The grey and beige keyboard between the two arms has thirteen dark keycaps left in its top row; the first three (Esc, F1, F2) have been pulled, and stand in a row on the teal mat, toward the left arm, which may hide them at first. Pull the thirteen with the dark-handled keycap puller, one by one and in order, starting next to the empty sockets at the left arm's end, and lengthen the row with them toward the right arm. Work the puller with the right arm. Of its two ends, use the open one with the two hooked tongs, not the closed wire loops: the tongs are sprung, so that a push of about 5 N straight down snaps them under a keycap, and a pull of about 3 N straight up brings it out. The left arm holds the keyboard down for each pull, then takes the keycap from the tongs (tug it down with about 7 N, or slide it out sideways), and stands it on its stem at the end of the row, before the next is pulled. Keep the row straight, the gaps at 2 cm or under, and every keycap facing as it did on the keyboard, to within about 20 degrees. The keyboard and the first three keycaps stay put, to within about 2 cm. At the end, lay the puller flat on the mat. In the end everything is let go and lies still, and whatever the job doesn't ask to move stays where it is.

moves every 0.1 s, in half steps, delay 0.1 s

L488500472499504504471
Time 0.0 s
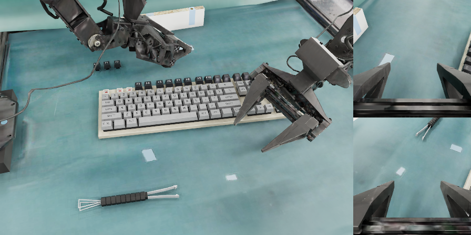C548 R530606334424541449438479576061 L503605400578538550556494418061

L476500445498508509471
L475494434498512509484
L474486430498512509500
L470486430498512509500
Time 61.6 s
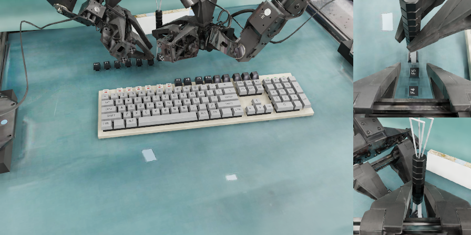C548 R487599407421513560561501579011 L486614403575565512516500401032

L502494501
L502496501
L501496502
L502496501
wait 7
L513514502
L524526505
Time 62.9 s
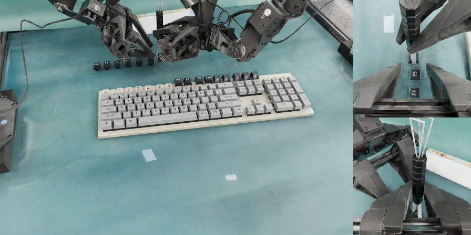C548 R488599407421513560561501579011 L487613404575565513516500401032

L530534504
L527538501
L518532499
L510524499
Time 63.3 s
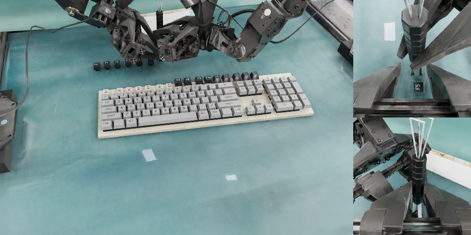C548 R488600407421513560561501579011 L492616405576564513516501401032

L503520497497500503494
L501516496497500503494
L498516494
L498514494
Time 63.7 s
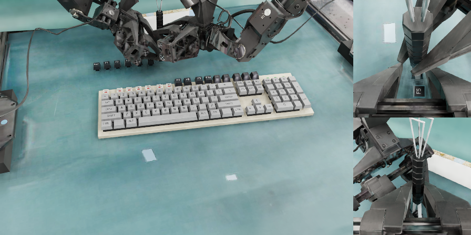C548 R488600407421513560561501579011 L493617406576564513516501401027

L498514494
L498514494
L498512494499500502482
L499506496498500501482
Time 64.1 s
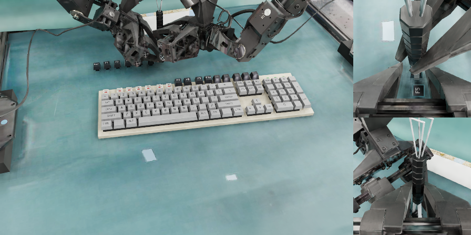C548 R488600407421513560561501579011 L493618405575565513516500401022

L499502498500500500491
L498504499500500500493
L498504499500500500494
L498502499500500500494
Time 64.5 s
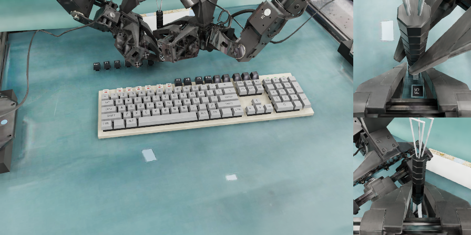C548 R488600407421513560561501579011 L493618405575565513517500401016

R499484498 L498504499
R499472498 L498504499
R500458500 L499506496
R500446500 L498506499
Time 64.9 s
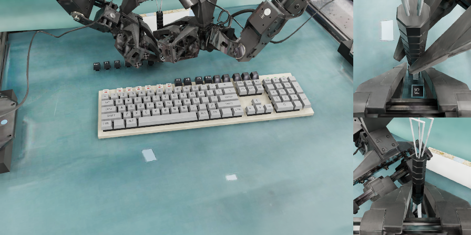C548 R488600407422514561561500579011 L493619405575564513516500401016

R502444499 L496510495
R502440499500498508490 L497516490
R516454504500500506490 L496514493
R530472504 L499508496
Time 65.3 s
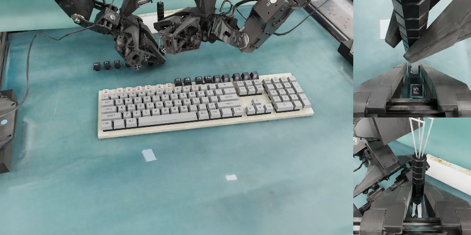C548 R489594407421514560561500579011 L493620405576564513516500401016

R528478504 L499506496
R516478499 L499506496
R512480497 L499508496499500502518
R510482493 L498508494499500502518
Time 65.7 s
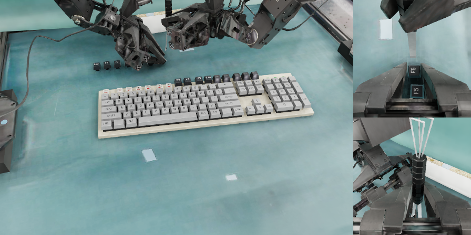C548 R493593408422514561562500579011 L493620405576564513517500401018

R510482493 L499504496499502502511
R509484489
R510484491 L498468499
R508484491 L495440497
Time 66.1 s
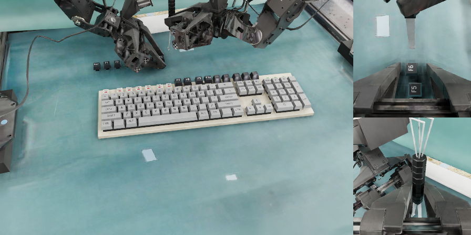C548 R495593408422514561562499579011 L492621404575565512516500401032

R507484494 L496428499
R505486482 L498446471
R504486470 L500464442
R504484463 L504474428
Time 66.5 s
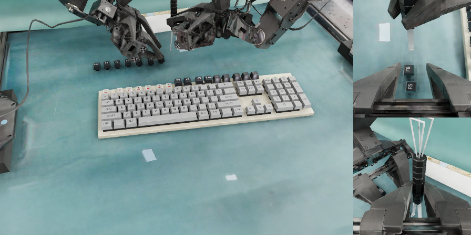C548 R496592407422514561562500579011 L491613401574566512517499401032

R502484458 L507478423
R500484456 L505484424
R499484454 L504488426
R497484453 L503488422
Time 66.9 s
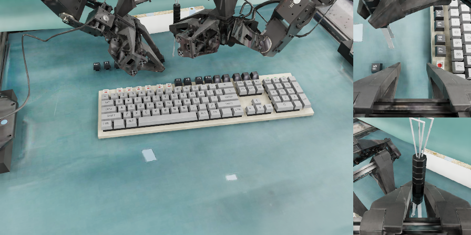C548 R497592401422514561562500579011 L493611387574566511515500401032

R496486451 L503488422
R498488455 L503488424
R498492455 L502496427
R498496457 L502502433
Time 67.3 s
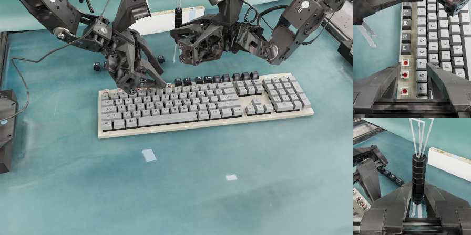C548 R498591393422513561562501579011 L493610373575566512515501401032

R497496461 L502502441
R497498468 L501502452
R495498476 L500498471
R497502474 L501500487
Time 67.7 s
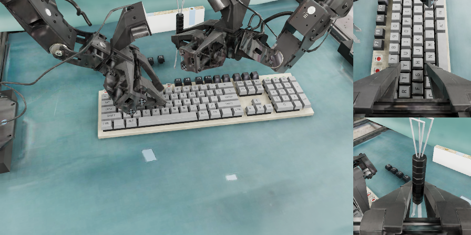C548 R498591388422513561562501579011 L494612363574566512515500401032

R497504474 L500504500
R498504471 L501506502
R496504472 L498510501
R494504479 L496514501
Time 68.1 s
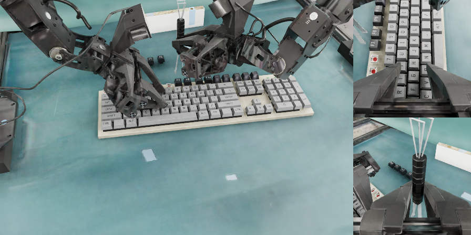C548 R499591385422513561562501579011 L494612362575565512516500401032

R494506487 L495518504
R494506493 L495520504
R496506493 L495518505
R494504493 L493514506
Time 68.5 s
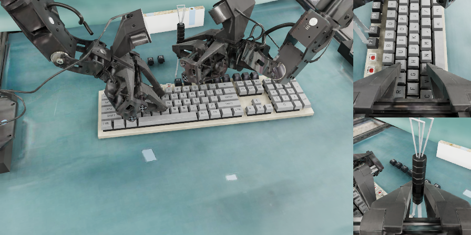C548 R499593383422513561562500579011 L494614362575565512516500401032

R494500493 L493510504
R493498491 L493510504
R493498491 L493510504
R494498493 L493512504
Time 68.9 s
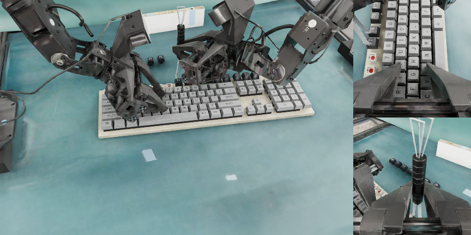C548 R499593383422513561562500579011 L494614362576564512515500401032

R494498493 L493512504
R496498493 L491512505
R496498495 L491512505
L491510505
L492510502
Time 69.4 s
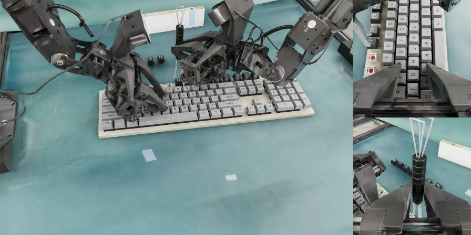C548 R498593383422513561561501579011 L494614362576564512516500401032

L490512503
L491510505
R502504499 L491512505
R504508499 L492510502
R504512499 L491512505
R504518501 L491510505
R502522501 L490512503
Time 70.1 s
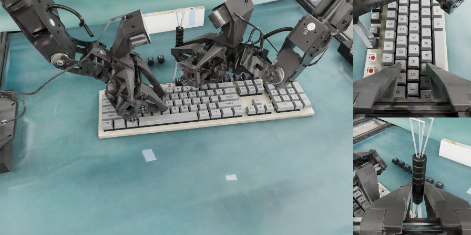C548 R498594382421513561561502579011 L494614362576564512515500401032

R502526501 L490512503
R503530503 L491512505
R505534503 L491510505
R502522501 L491512505
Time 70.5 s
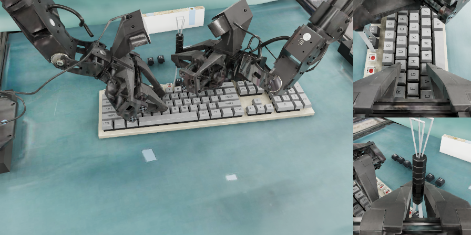C548 R498598382421512560561502579011 L494614362576564512515500401032

R502512501 L491510505
R503494503 L491512505
R503476503 L491512505
R505460503 L490512503
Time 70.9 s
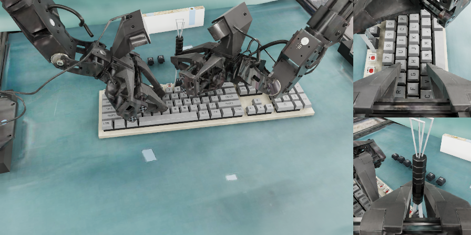C548 R498599382421512560561501579011 L494614362576564512515500401032

R503444503 L490512503
R503442510 L493498504
R502446516 L490486503
R502470537 L492464509
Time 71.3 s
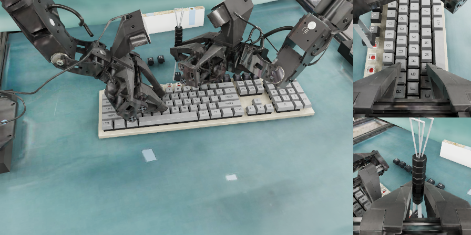C548 R497592382421513560561501580011 L494614362575565512515500401032

R500486558 L498446513
R500496566 L500456544
R500496565 L503472570
R501496554 L505482584
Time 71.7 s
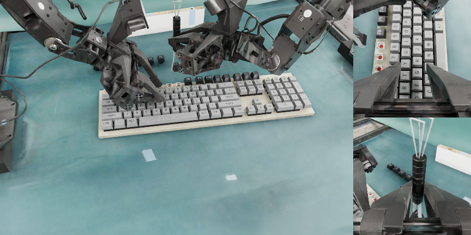C548 R497592389421513560561501579011 L492609365574566511516499401032

R501498548 L506488586
R501504548 L505494584
R501508548 L505494584
R501514548 L503504584
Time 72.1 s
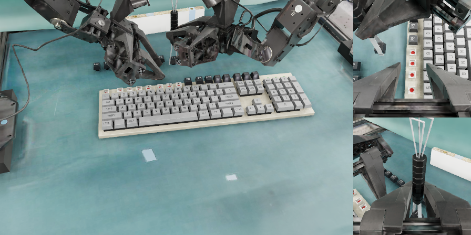C548 R495593396421513560560502580011 L492607380574566512516499401032

R502522545 L505512582
R504528543 L505514576
R505524534 L505508555
R508522527 L505506546
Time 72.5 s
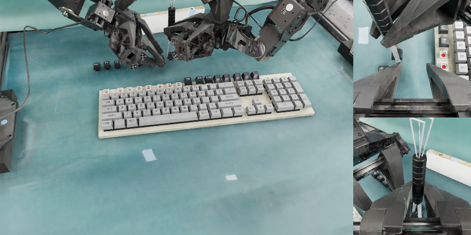C548 R494595402421512560560503580011 L492610392574566512516500401032

R507522525 L506506542
R507520523 L505506540
R509518523 L502506537
R509516523 L502502530
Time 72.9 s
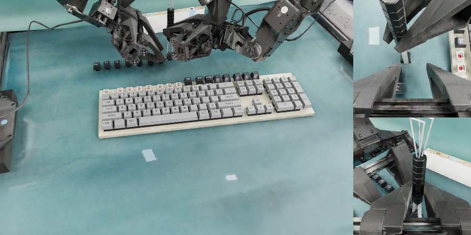C548 R494597404421512560560502580011 L493612398574566511515500401032

R510514520 L503500526
R509516518 L503500526
R509516518 L503500526
R509516518 L503500526
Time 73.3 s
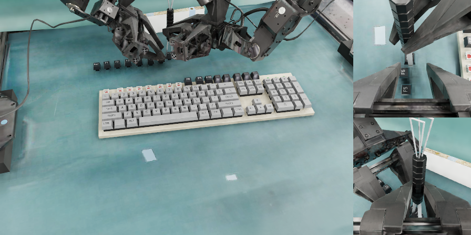C548 R493598406421512560560502580011 L493613401574566511515500401032

R509514516 L503498524
R510510514 L502496516
R510510514 L504494513
R510508512 L503494510
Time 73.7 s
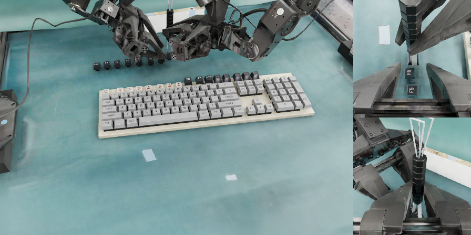C548 R493598406421512560560502580011 L493614403574566511515500401032

R510508512 L503494510
R510508512 L503494510
R509508510 L503494510
R506504507 L502496508
R503502503 L502498506
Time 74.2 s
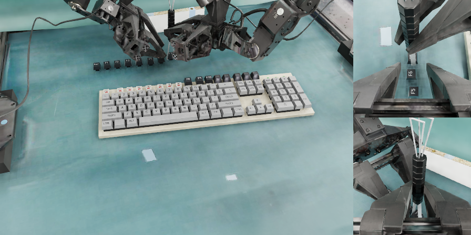C548 R494599407421513560561501579011 L493613404575565511515500401032

hold
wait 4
L513512502
L526522505
L530528504
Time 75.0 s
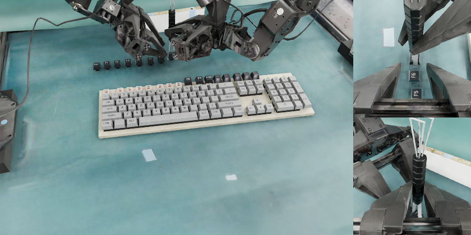C548 R494599408421513560561501579011 L494614405575565512517499401032

L531528499
L522518498
L514512498
L508506498502500501494
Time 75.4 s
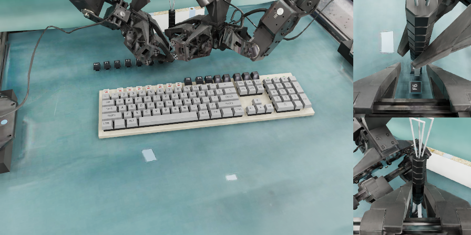C548 R494599408421513560561501579011 L498618406575565512517499401032

L505502495502502501494
L503500495
L503500495
L503500495
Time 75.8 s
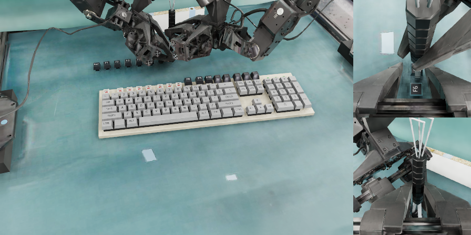C548 R494599408421513560561501579011 L499619407575565513517499402027

L503500495
L501500496502502499482
L501500498502502499482
L499500498500500500491
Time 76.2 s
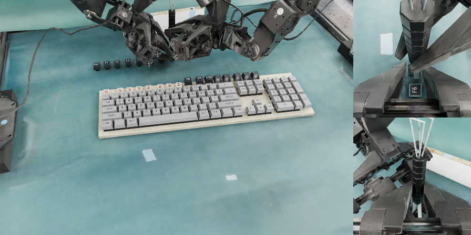C548 R494599408421513560561501579011 L499619406575565513516500401017

L499500498500500500493
L499500498500500500493
L499500498500500500494
R499488498 L499502498
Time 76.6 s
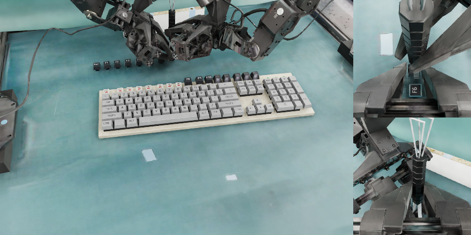C548 R494599408421513560561501579011 L499619406575565513516500401016

R499474498
R500462500 L499504496
R500450500 L497508497
R501448502 L496512495
